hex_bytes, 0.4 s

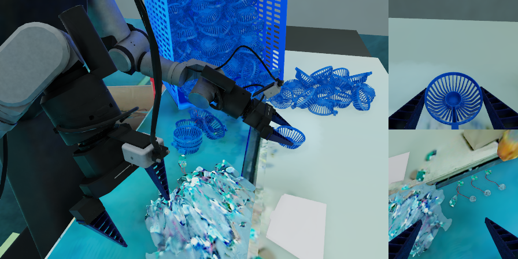R -76 400 353, 47 85 -25, -55 7 -83, 103. L 279 532 776, 88 39 -27, -27 -7 -96, 88. Camera 599, 0 55 83, 100 0 0

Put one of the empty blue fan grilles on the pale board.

8008008008008008000008708137D87E88388078D3
